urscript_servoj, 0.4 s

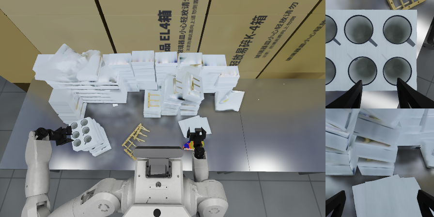R joints 32 -5 -3 126 -5 -26 -1, 442 -249 238, 93 0 -37, 0 -100 1, 89. L joints -45 58 50 -102 3 11 89, 338 608 353, 17 -39 -91, -92 -38 0, 46. Camera 31 -24 1501, 41 1 -91, 1 -100 -1
servoj([0.5509, -0.0806, -0.0438, 2.1936, -0.0815, -0.4565, -0.0114]) # right
rq_move(3) # right
servoj([-0.7861, 1.0126, 0.8680, -1.7822, 0.0495, 0.1845, 1.5619]) # left
rq_move(125) # left

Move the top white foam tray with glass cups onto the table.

servoj([-0.7910, 1.0171, 0.8538, -1.7692, 0.0347, 0.1666, 1.5495]) # left
rq_move(122) # left
